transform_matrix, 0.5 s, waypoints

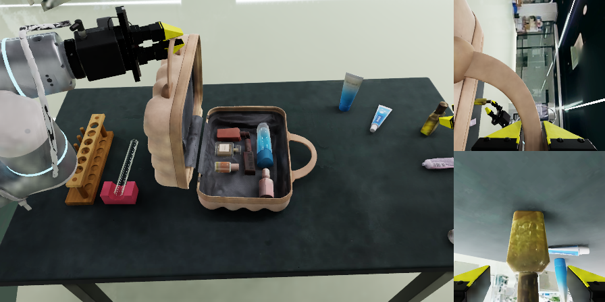R 735 -556 88, 60 54 -59, -67 74 0, 66. L 649 123 376, 35 -94 -2, -2 -3 100, 14. Camera 99 20 699, 65 2 -76, 0 -100 -3
right matrix: -0.436 -0.669 0.602 0.735 -0.390 0.744 0.543 -0.556 -0.811 0.002 -0.585 0.088; gripper: 0.066
left matrix: 0.936 -0.015 0.351 0.649 0.350 -0.031 -0.936 0.123 0.025 0.999 -0.024 0.376; gripper: 0.014

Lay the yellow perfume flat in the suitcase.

right matrix: -0.439 -0.667 0.602 0.750 -0.394 0.745 0.538 -0.544 -0.808 -0.001 -0.590 0.053; gripper: 0.067
left matrix: 0.936 -0.016 0.351 0.649 0.350 -0.030 -0.936 0.122 0.026 0.999 -0.023 0.376; gripper: 0.000
